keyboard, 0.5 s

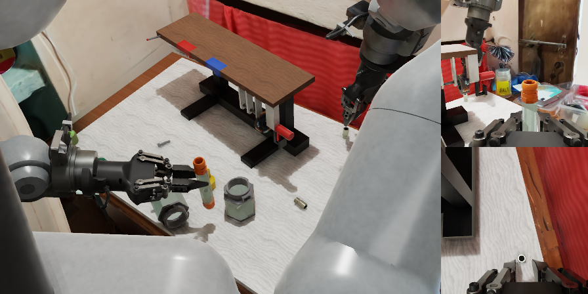R 184 651 706, -16 97 20, 78 0 62, 23. L -99 584 519, 98 21 4, 4 -1 -100, 20. Camera 736, -8 70 71, 99 12 0

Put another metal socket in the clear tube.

R> a4 f25 w3 z5 L> x13
